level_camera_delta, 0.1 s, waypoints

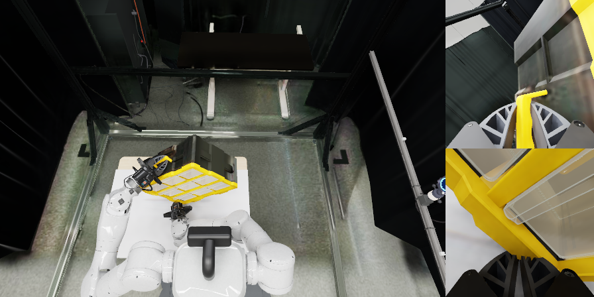R -244 1389 467, -23 51 83, 96 0 27, 0. L -248 1014 546, 67 -3 75, 56 68 -47, 20. Camera 1409, 1 86 51, 100 -1 0

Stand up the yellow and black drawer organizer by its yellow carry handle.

R516500504501500499500 L590510500497497523480
